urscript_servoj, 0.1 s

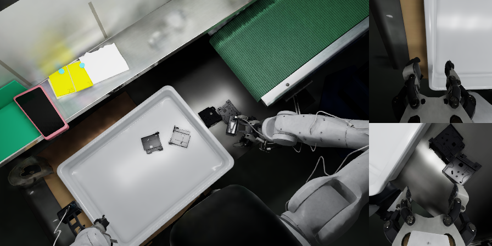R joints -104 -5 64 -114 -33 -4 17, 295 -312 45, 41 37 -83, 66 -75 -1, 101. L joints 87 -37 -71 -125 43 41 -77, 315 296 115, 26 1 -97, 6 -100 0, 58. Camera 204 3 1305, 19 -13 -97, -58 -81 0
servoj([-1.8153, -0.0821, 1.1120, -1.9814, -0.5784, -0.0627, 0.2915]) # right
rq_move(41) # right
servoj([1.5154, -0.6411, -1.2404, -2.1767, 0.7536, 0.7085, -1.3467]) # left
rq_move(131) # left

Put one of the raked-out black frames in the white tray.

servoj([-1.5078, -0.3377, 1.1270, -1.8418, -0.7253, -0.4515, 0.6572]) # right
rq_move(38) # right
rq_move(129) # left
